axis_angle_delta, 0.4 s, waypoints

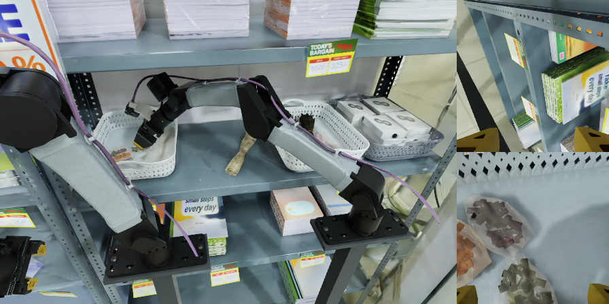R 423 303 48, 14 75 -65, 99 -17 2, 61. L 22 482 5, 49 -11 -86, 85 -17 50, 39. Camera -348 139 521, 80 -13 -59, -16 -99 0

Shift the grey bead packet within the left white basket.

right position: -0.4 -0.1 -4.1; rotation: -0.63 0.76 0.15 2.0; gripper: 5.3
left position: 0.1 -0.1 0.0; rotation: -0.94 0.24 -0.22 0.2; gripper: 4.0
